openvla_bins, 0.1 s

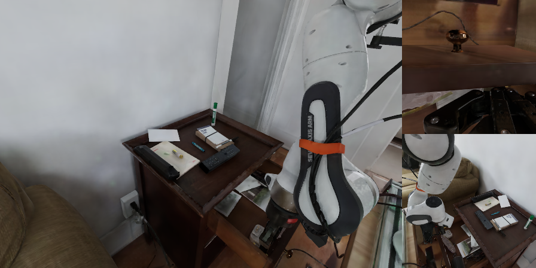R 178 321 546, -23 91 36, -65 13 -75, 0. Camera 732, 8 -84 -53

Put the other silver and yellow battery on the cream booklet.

128 128 128 128 128 128 0
